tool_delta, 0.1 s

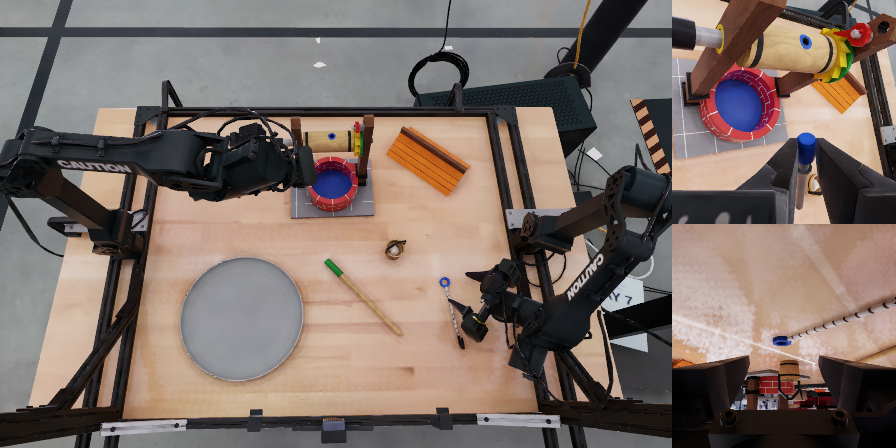R 289 896 197, -61 64 46, -61 0 -80, 69. L -63 668 364, 55 68 50, 82 -56 -14, 10. Camera 933, 2 93 36, 100 -2 0

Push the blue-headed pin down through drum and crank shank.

R500500500500500500501 L527505486498510504490
